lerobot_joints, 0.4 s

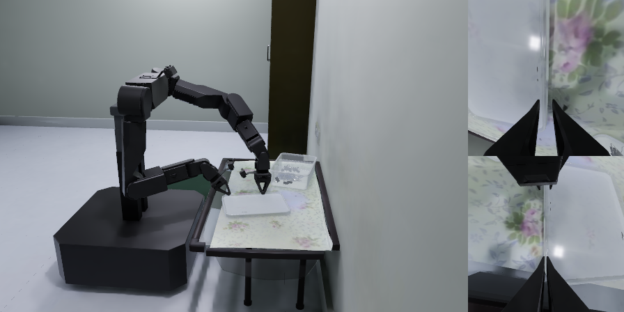R joints 4 2 29 -103 11 -14 62, 361 -58 25, 64 4 -77, 24 -96 15, 2. L joints 72 1 -112 51 -33 -46 28, 516 -19 22, 5 -19 -98, -24 95 -19, 21. Camera 598 -1754 828, -12 93 -34, 99 12 0
{"right_j1.pos": 4.2, "right_j2.pos": 1.7, "right_j3.pos": 29.1, "right_j4.pos": -102.6, "right_j5.pos": 11.5, "right_j6.pos": -14.2, "right_j7.pos": 62.0, "right_grip.pos": 2, "left_j1.pos": 72.1, "left_j2.pos": 0.6, "left_j3.pos": -111.7, "left_j4.pos": 50.6, "left_j5.pos": -32.9, "left_j6.pos": -45.5, "left_j7.pos": 28.3, "left_grip.pos": 21}

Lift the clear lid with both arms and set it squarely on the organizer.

{"right_j1.pos": 4.2, "right_j2.pos": 1.7, "right_j3.pos": 29.1, "right_j4.pos": -102.6, "right_j5.pos": 11.5, "right_j6.pos": -14.2, "right_j7.pos": 62.0, "right_grip.pos": 0, "left_j1.pos": 72.1, "left_j2.pos": 0.5, "left_j3.pos": -111.7, "left_j4.pos": 50.8, "left_j5.pos": -33.0, "left_j6.pos": -45.4, "left_j7.pos": 28.4, "left_grip.pos": 6}
